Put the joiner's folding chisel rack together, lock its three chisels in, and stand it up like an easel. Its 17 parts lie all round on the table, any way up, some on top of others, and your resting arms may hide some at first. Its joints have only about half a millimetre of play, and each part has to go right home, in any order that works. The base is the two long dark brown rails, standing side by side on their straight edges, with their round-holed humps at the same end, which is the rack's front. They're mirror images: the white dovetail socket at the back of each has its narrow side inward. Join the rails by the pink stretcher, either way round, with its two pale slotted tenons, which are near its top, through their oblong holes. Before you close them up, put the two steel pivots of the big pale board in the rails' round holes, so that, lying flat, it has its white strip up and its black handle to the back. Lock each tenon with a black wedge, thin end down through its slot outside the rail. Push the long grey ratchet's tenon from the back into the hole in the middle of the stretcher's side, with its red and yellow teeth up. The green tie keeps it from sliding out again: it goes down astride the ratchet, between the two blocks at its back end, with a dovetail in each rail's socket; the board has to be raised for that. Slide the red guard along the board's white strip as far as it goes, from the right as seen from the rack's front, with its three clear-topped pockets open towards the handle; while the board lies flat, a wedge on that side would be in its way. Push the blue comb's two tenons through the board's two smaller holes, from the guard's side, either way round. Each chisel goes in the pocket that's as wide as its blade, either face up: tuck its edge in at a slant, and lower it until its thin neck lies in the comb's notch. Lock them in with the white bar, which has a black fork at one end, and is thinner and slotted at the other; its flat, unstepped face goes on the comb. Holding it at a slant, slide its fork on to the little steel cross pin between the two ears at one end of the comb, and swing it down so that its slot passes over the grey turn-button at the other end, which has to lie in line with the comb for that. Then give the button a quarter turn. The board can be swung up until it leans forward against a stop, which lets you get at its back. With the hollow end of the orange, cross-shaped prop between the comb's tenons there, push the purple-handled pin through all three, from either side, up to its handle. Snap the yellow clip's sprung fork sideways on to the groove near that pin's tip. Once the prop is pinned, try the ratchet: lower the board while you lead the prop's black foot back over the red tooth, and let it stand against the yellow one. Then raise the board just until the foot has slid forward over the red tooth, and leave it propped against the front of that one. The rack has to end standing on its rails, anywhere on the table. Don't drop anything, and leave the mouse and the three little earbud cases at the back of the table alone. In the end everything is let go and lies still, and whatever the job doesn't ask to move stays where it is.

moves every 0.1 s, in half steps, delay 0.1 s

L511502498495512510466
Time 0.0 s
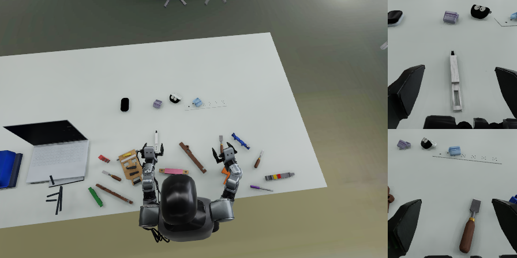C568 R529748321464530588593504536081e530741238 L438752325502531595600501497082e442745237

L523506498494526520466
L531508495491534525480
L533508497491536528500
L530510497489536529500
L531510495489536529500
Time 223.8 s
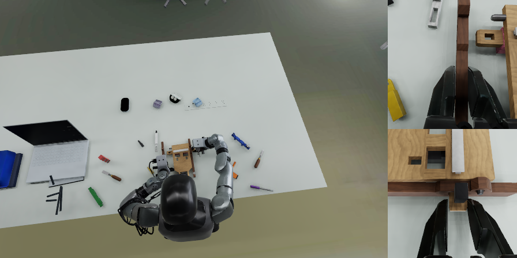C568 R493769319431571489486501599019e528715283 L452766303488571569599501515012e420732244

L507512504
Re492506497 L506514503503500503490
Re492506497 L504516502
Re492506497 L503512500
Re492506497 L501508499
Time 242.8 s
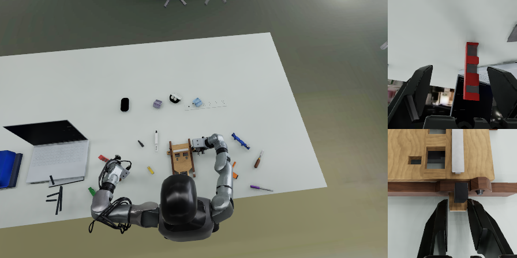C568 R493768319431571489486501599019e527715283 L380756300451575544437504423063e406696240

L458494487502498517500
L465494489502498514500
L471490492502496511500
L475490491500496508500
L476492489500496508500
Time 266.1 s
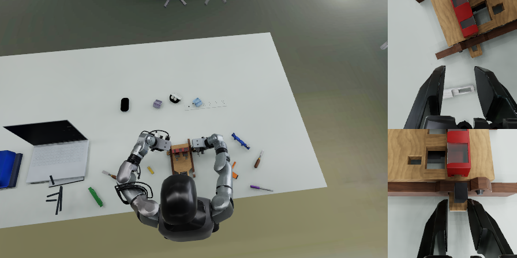C568 R493768319431571489485501599019e527715283 L452752319534594508473518405033e421706271

L432500512514524539500
Re493506498 L430498513514524539500
Re490506498 L429498512516522540500
Re490506498 L429498512516522540500
Re490506498 L429498512516522540500
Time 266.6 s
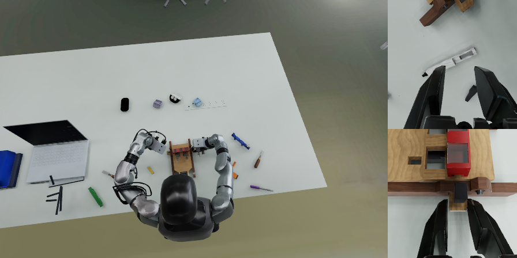C568 R493769319430571489486502599019e528715283 L438752322507599515448517416033e420703270

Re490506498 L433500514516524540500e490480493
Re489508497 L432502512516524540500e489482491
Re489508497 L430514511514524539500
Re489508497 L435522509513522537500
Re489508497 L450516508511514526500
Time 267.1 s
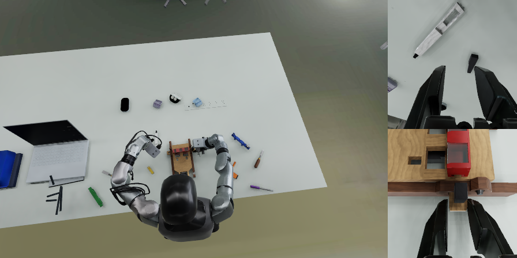C568 R493769319430571489486501599019e528715283 L426755324485595528428509431033e418701269

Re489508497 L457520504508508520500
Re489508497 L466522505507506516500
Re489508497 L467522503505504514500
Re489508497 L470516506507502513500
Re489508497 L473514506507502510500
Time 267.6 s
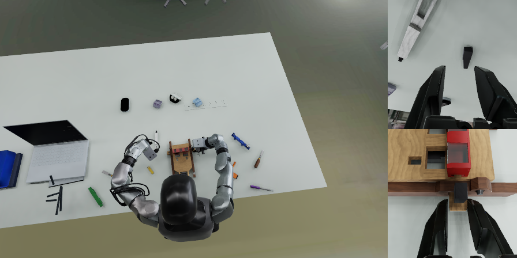C568 R493769319431571489486501599019e528715283 L422760325478592532423503437033e418703268

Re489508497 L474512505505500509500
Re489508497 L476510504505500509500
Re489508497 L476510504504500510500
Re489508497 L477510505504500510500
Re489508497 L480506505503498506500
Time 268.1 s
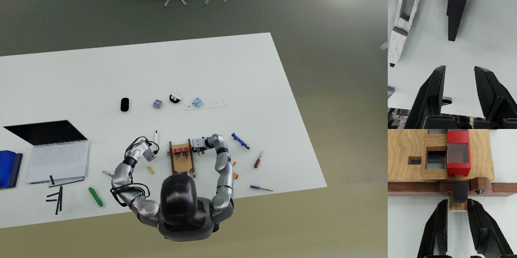C568 R493769319431571489486501599019e528715283 L420764325474590536420501440033e418704268

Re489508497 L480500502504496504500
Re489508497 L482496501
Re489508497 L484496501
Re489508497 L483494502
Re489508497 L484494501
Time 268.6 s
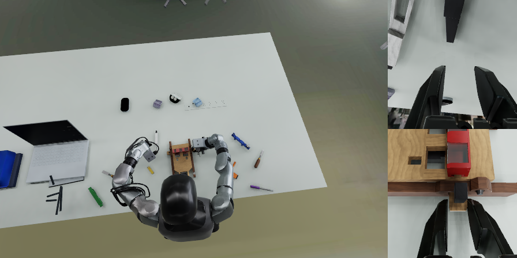C568 R493768319431571489486501599019e528715283 L419764325473589537420501440033e418705268

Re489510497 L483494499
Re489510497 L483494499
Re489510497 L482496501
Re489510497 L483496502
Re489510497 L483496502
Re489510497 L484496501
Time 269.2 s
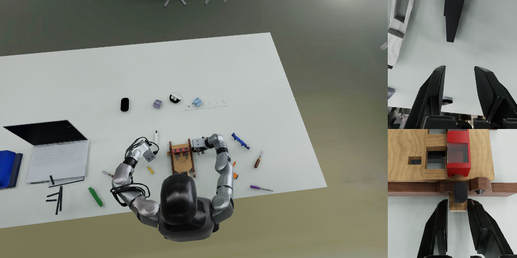C568 R493768319431571489485501599019e528715284 L419764325473589537420501440033e418705267

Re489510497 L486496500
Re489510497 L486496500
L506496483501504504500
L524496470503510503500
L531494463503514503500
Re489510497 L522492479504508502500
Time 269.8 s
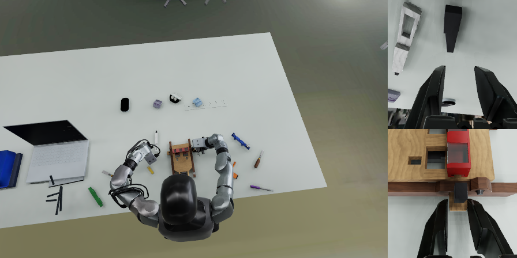C568 R493768319431571489485501599019e528715284 L424765321476589538416500446033e416704266

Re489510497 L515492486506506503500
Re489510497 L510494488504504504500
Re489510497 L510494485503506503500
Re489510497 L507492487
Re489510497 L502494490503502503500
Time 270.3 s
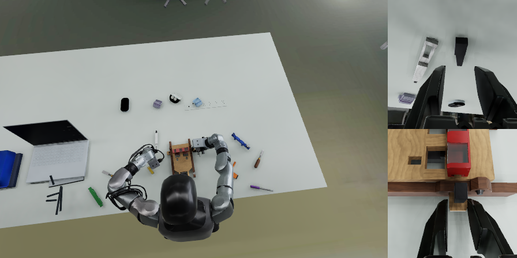C568 R493768319431572489485501599019e528715284 L429765317478589540412501452033e414704263

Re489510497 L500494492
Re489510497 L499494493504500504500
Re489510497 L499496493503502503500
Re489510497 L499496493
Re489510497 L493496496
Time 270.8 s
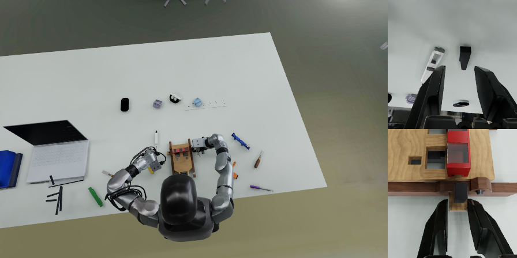C568 R493768319431571489486501599019e528715284 L432764315480589542411501455033e414704262

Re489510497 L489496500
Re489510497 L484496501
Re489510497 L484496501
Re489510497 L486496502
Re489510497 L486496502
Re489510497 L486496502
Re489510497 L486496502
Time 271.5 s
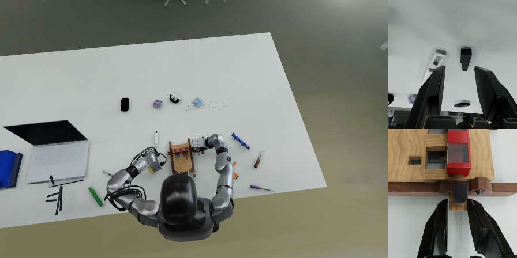C568 R493768319431571489486501599019e528715283 L433764314480589542410501456033e413704262

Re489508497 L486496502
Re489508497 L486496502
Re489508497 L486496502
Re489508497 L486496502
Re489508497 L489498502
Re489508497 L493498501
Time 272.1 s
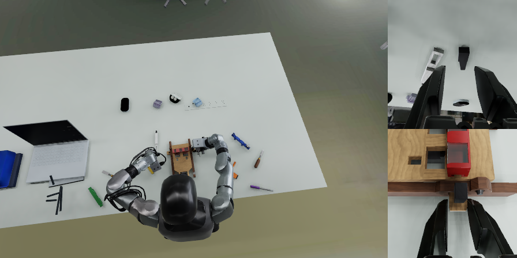C568 R493768319431571489486501599019e528715283 L432764314479588542411500455033e413704262

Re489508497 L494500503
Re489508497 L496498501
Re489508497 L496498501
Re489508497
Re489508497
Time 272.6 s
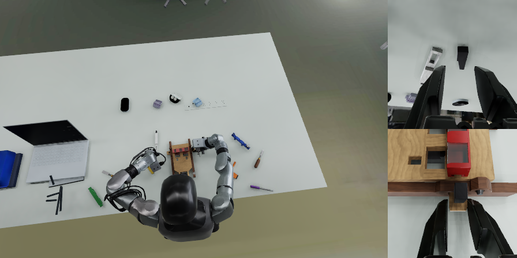C568 R493769319431571489486501599019e528715283 L431764314479588542411500454033e413704262

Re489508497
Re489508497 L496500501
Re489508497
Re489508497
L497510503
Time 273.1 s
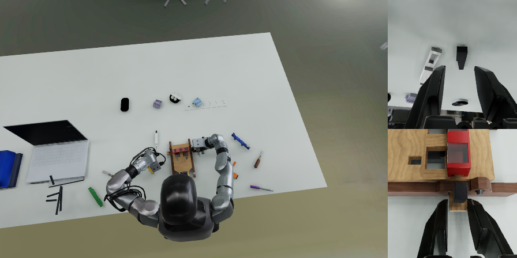C568 R493768319431571489486501599019e528715283 L431764314478588542411500454033e413705262

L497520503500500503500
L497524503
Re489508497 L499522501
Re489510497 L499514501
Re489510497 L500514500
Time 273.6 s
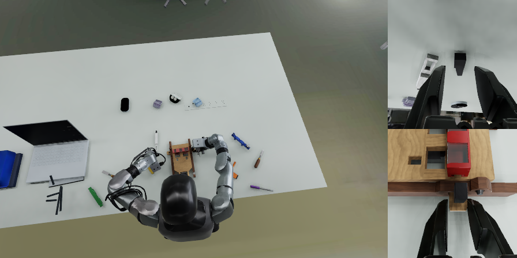C568 R493768319431571489486501599019e528715283 L430768315477588542411499454033e414706262

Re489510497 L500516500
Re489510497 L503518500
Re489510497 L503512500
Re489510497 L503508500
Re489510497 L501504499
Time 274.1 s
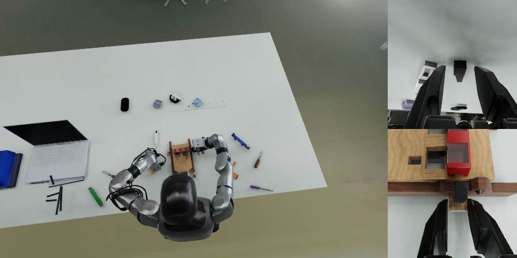C568 R493768319431571489486501599019e528715284 L430770315477588542411499454033e415707263

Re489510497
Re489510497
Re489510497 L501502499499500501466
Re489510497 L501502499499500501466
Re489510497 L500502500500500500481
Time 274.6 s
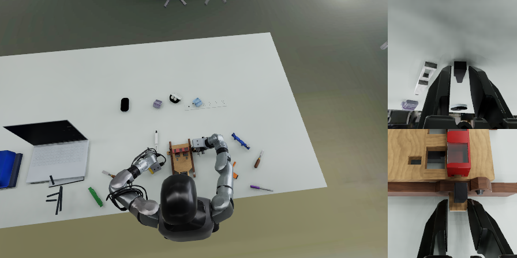C568 R493768319431571489485501599019e528715284 L430770315477588542411499454013e415708263

Re489510497 L503502500500500500488
Re489510497 L503502500500500500488
Re489510497 L500502500500500500488
Re489510497 L501498499
Re489510497 L501494499
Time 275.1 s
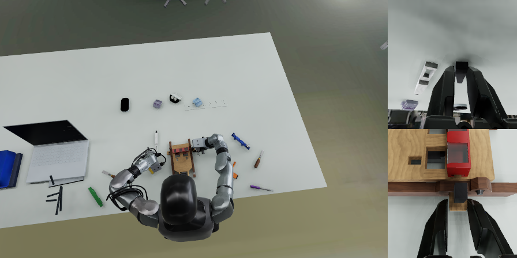C568 R493768319431571489486501599019e528715284 L430770315477588542411499453013e415708263

Re489510497 L499496499
Re489510497
Re489510497 L503496500
Re489510497 L503498500
Re489510497 L503498500
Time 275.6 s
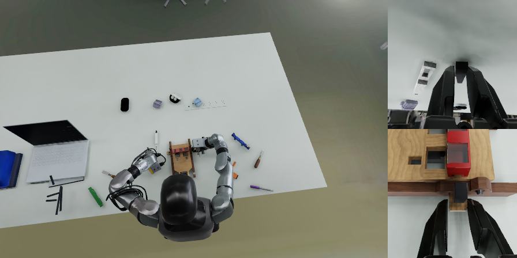C568 R493768319431571489486501599019e528715283 L430770315477588542411499454013e414707263

Re489510497 L504498502
Re489510497 L504498502
Re489510497 L503498500
Re489510497 L504498502
Re489508497 L504498502
Re489510497 L504498502
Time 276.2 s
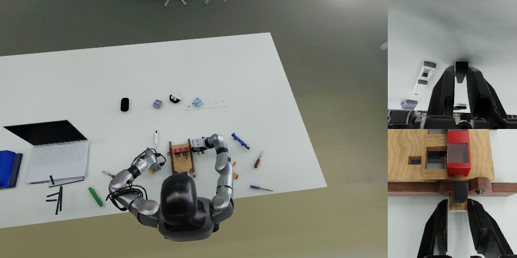C568 R493768319431571489486501599019e528715283 L430770315476588542411499454013e414706262

Re489510497 L504498502
Re489510497 L504498502
L503472500
L499448499500498497490
L495438491503488486490
Re489508497 L485444484505476476490
Re489508497 L485456484508470468490
Re489510497 L488462487510468466490
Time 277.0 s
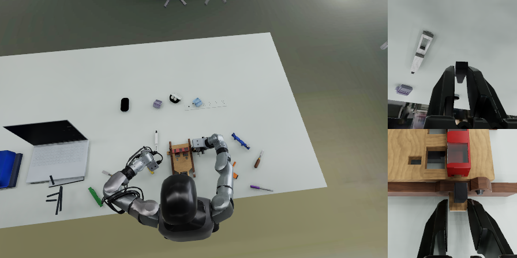C568 R493768319431571489486501599019e528715283 L426758313479588543418508443013e411701258

Re489508497 L499472490511468465490
Re489508497 L502476493511468465490
Re489508497 L504482496511466465490
Re489508497 L507486496512466466490
Re489508497 L511488498512466466490
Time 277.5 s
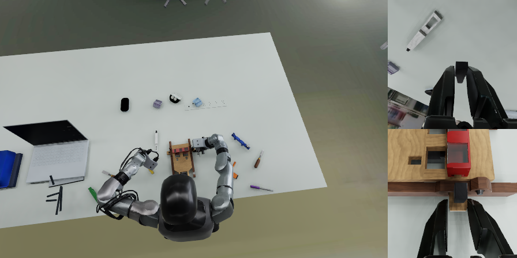C568 R493768319431571489486501599019e528715283 L426753311490588546439531427013e408698252

Re489508497 L510490499511466468490
Re489508497 L511492500511466468490
Re489508497 L510492499511466468490
Re489508497 L510492499511466468490
Re489508497 L510492499511466468490
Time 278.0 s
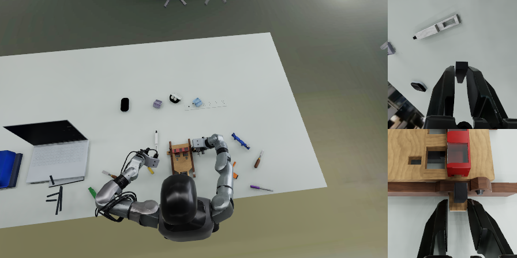C568 R493768319431571489486501599019e528715283 L428752311499586551468548419013e407698249

Re489508497 L511492498511464468490
Re489508497 L510492499511464468490
Re489508497 L510494499511464468490
Re489508497 L509494497511466468490
Re489510497 L509494497511466468490
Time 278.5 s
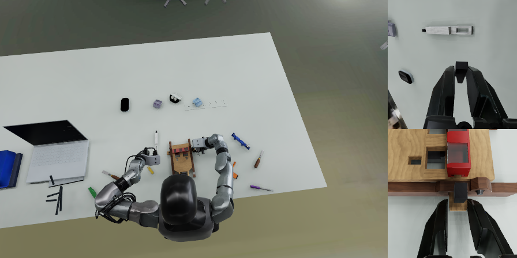C568 R493768319431571489486501599019e528715283 L431751311505581559503559419012e407699247

Re489510497 L510492499511466468490e498516489
Re489510497 L510492499511466468490e499518490
Re489510497 L511488503512466469490
Re489510497 L513482507515466469490
Re489510497 L513490502511466468490
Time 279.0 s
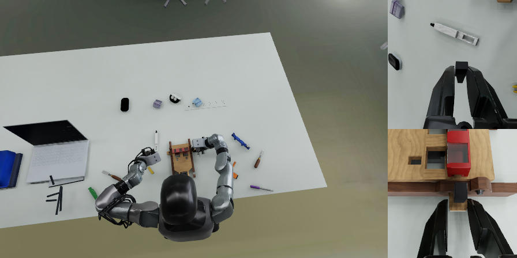C568 R493768319431571489485501599019e528715284 L433750311507574567537560429012e406702245

Re489510497 L511492498511466468490
Re489510497 L511490498511466468490
Re489510497 L510490499511466468490
Re489510497 L511490500511466468490
Re489510497 L511490500511466468490
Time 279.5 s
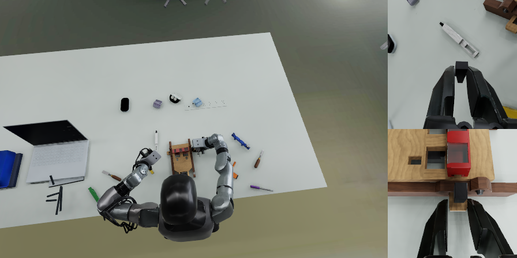C568 R493768319431571489485501599019e528715284 L435749310506567574567552447012e407707244

Re489510497 L513490499511468468490
Re489510497 L513490499512466466490
Re489510497 L514490500514466468490
Re489510497 L517490501512466466490
Re489510497 L517490501509466469490
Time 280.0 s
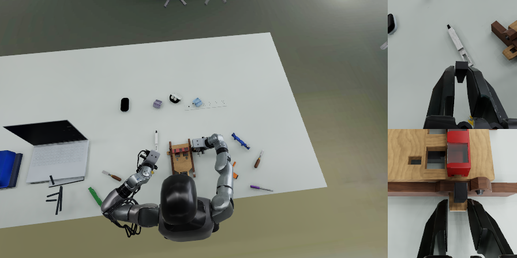C568 R493768319431571489485501599019e528715284 L439747311501559580588537471012e409715242

Re489510497 L523494501509468469490
Re489510497 L528496501509468469490
Re489510497 L539496504509466469490
Re489510497 L548500504509468469490
Re489508497 L554502507508470473490
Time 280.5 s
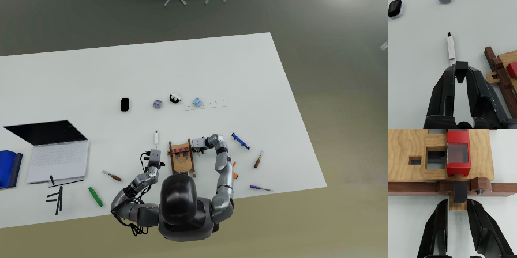C568 R493768319431571489486501599019e528715283 L447745313495553585599514497012e415726245

Re489508497 L547506506505476479490
Re489508497 L537504507503480486490
Re489508497 L527506502502484490490
Re489508497 L518514502503490494490
Re489508497 L511520500501494499490
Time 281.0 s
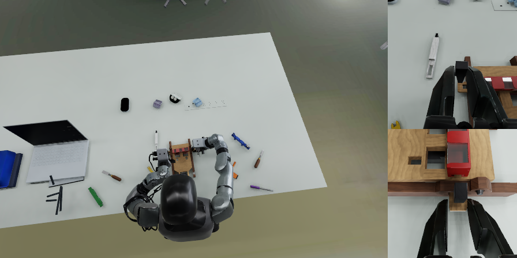C568 R493768319431571489486501599019e528715283 L455746314489551585599501512012e425734249

Re489508497 L507520499501496499490
Re489508497 L511518498
Re489508497 L511518498500498497490
Re489508497 L511518498
Re489508497 L509518497500498497490
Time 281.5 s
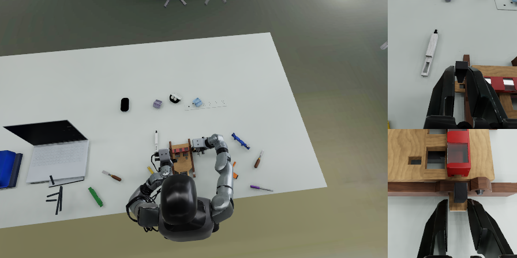C568 R493768319431571489486501599019e528715283 L456749315487551585599500515012e427736248

Re489508497 L507512496
Re489508497 L506508497
Re489508497 L507504496
Re489508497 L506504495
Re489508497 L506502495
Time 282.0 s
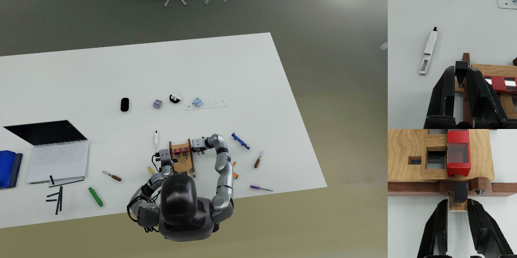C568 R493768319431571489486501599019e528715283 L456751315487551585599499516012e428737248

Re489508497 L506502495
Re489510497 L506502495
Re489510497 L506502495
Re489510497 L506502495
Re489510497 L506502495
Re489510497 L504500496
Re489510497
